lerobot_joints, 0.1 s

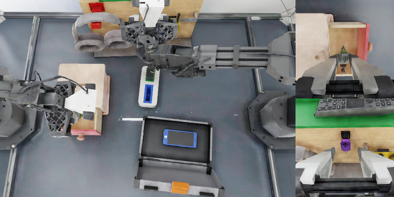R joints -12 21 -3 -67 68 102, 271 -12 220, 88 7 -47, 7 -100 -1, 42. L joints -2 -20 45 3 54 -4, -8 205 122, 0 -19 -98, -100 0 0, 18. Camera -163 -9 792, 30 -1 -96, 0 -100 1
{"right_j1.pos": -12.2, "right_j2.pos": 21.3, "right_j3.pos": -2.6, "right_j4.pos": -67.3, "right_j5.pos": 67.7, "right_j6.pos": 102.1, "right_grip.pos": 67, "left_j1.pos": -2.3, "left_j2.pos": -19.5, "left_j3.pos": 45.0, "left_j4.pos": 2.7, "left_j5.pos": 53.8, "left_j6.pos": -3.6, "left_grip.pos": 29}

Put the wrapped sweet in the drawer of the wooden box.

{"right_j1.pos": -11.1, "right_j2.pos": 24.8, "right_j3.pos": -4.0, "right_j4.pos": -69.2, "right_j5.pos": 71.0, "right_j6.pos": 105.4, "right_grip.pos": 65, "left_j1.pos": -3.2, "left_j2.pos": -17.8, "left_j3.pos": 45.0, "left_j4.pos": 2.5, "left_j5.pos": 52.8, "left_j6.pos": -3.9, "left_grip.pos": 6}
